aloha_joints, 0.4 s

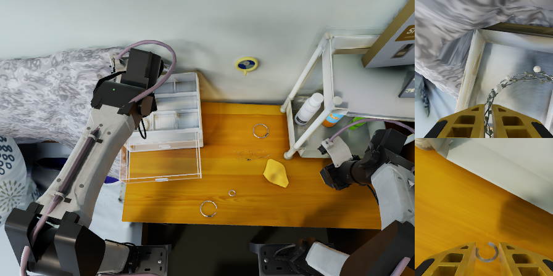R joints -33 84 47 -45 -11 -58, 232 -338 55, 22 11 -97, 44 -90 0, 18. L joints -14 95 83 -53 -29 -22, 397 214 200, 48 39 -79, 33 -91 -25, 4. Camera 68 13 807, 34 0 -94, -1 -100 0
[-0.247, 1.657, 1.444, -0.917, -0.504, -0.391, 0.05, -0.569, 1.466, 0.812, -0.793, -0.199, -1.008, 0.19]

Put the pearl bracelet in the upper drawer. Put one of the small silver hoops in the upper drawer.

[-0.290, 1.274, 1.141, -0.861, -0.436, -0.394, 0.00, -0.569, 1.466, 0.812, -0.794, -0.199, -1.008, 0.14]
